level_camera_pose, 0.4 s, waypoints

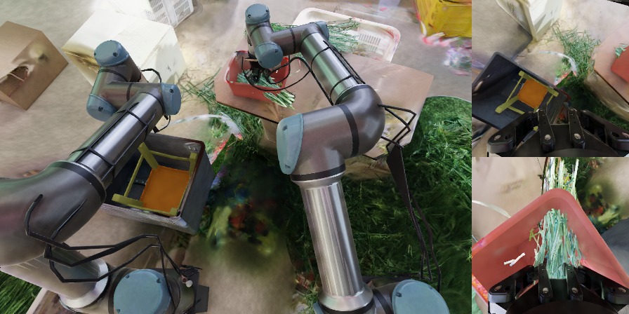R 0 900 780, 0 100 0, -78 0 -63, 35. L -350 796 568, 6 100 5, 95 -7 30, 40. Camera 935, -10 89 45, 99 11 0
R500725445500600500422500437035 L413699392506600505595493530040

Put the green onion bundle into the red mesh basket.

R500722445499600500422499437046 L435691401506600508583491555040
